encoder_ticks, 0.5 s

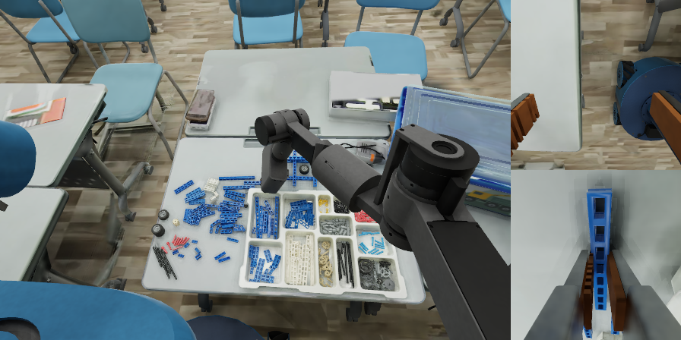R joints 12 92 -31 -86 -64 -62, 513 -155 17, 6 30 -95, -100 -2 -7, 7. L joints -47 17 -115 -104 103 -48, 305 434 225, -2 -3 -100, 7 -100 2, 68. Camera 79 -212 749, 54 10 -84, 7 -100 -7
2179,3092,1693,1073,1325,1340,7,1517,2245,740,863,3219,1505,68

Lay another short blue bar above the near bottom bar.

2207,3036,1620,1081,1303,1358,3,1517,2245,740,863,3219,1505,68
